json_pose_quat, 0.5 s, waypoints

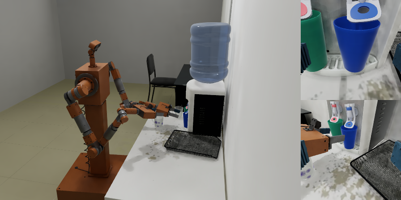R 508 -211 210, 77 60 -24, 61 -79 0, 88. L 644 -19 123, 97 -10 -24, -10 -100 1, 88. Base. Camera 643 -1913 922, -10 93 -34, 99 11 0
{"right": {"position": [0.508, -0.211, 0.210], "rotation": [0.199, -0.744, -0.257, -0.584], "gripper": 0.088}, "left": {"position": [0.644, -0.019, 0.123], "rotation": [0.034, 0.787, -0.036, 0.614], "gripper": 0.088}, "base": [0.000, 0.000, 0.000]}

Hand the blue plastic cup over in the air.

{"left": {"position": [0.667, -0.032, 0.110], "rotation": [0.025, 0.789, -0.035, 0.613]}}
